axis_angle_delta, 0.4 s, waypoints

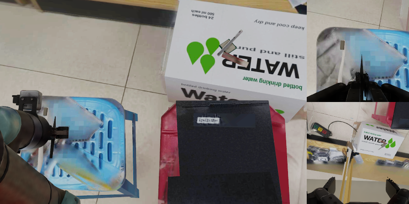R 377 -363 872, 50 0 -87, -2 100 -1, 88. L 366 332 334, 20 0 -98, -1 -100 0, 7. Camera 146 -8 1285, 30 9 -95, 2 -100 -9

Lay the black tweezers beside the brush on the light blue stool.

left position: 0.0 0.0 -2.6; gripper: 0.0
